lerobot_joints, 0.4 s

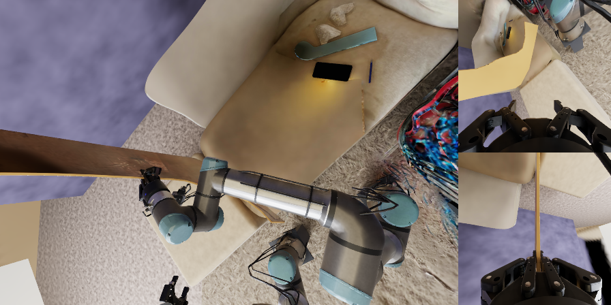R joints 133 -70 62 -148 -104 6, 551 354 610, 82 42 -39, -46 89 0, 8. L joints 161 -102 99 -81 -131 9, 164 597 398, 59 -28 -76, -68 32 -66, 88. Camera 231 -167 1207, 29 32 -90, -50 -75 -42
{"right_j1.pos": 132.9, "right_j2.pos": -69.5, "right_j3.pos": 62.0, "right_j4.pos": -148.4, "right_j5.pos": -104.3, "right_j6.pos": 6.4, "right_grip.pos": 10, "left_j1.pos": 161.1, "left_j2.pos": -102.0, "left_j3.pos": 99.1, "left_j4.pos": -81.4, "left_j5.pos": -130.8, "left_j6.pos": 8.7, "left_grip.pos": 100}

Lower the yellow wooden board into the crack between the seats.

{"right_j1.pos": 138.6, "right_j2.pos": -56.6, "right_j3.pos": 42.8, "right_j4.pos": -139.1, "right_j5.pos": -123.8, "right_j6.pos": 16.2, "right_grip.pos": 0, "left_j1.pos": 161.3, "left_j2.pos": -102.2, "left_j3.pos": 99.8, "left_j4.pos": -82.2, "left_j5.pos": -131.0, "left_j6.pos": 8.4, "left_grip.pos": 100}
